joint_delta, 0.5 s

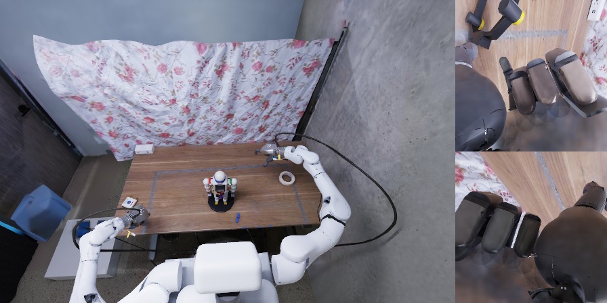R joints 11 -67 -64 -79 -17 36 28, 661 -263 274, 15 9 -98, -91 -37 -18, 84, tips -56 -108 237, -59 -207 243, -20 -140 138, -1 -142 133, 16 -149 128. L joints 100 57 -48 -107 84 -57 7, 367 497 112, 29 50 -82, 87 -50 0, 33, tips -86 141 213, -86 189 218, -43 152 124, -25 150 119, -8 162 111. Camera -118 13 1284, 65 -4 -76, -6 -100 1

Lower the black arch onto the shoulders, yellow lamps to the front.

R500500500500500500500502t500499500i500501500 L495507535523541527539499m500500500
